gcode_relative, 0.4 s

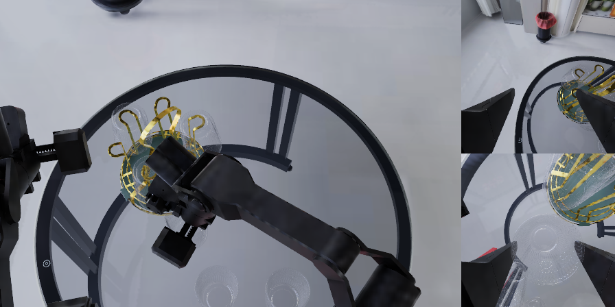R 193 54 131, 11 27 -96, 91 -42 -1, 74. L 247 287 296, 73 16 -66, 22 -98 0, 82. Camera -107 -36 952, 47 2 -88, 4 -100 0

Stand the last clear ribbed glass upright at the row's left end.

T1 G91 G1 X-82.0 Y48.9 Z-15.3 A-0.2 B-0.4 C8.7 S53.6
T2 G91 G1 X0.0 Y0.0 Z0.0 A0.0 B0.0 C0.0 S81.8
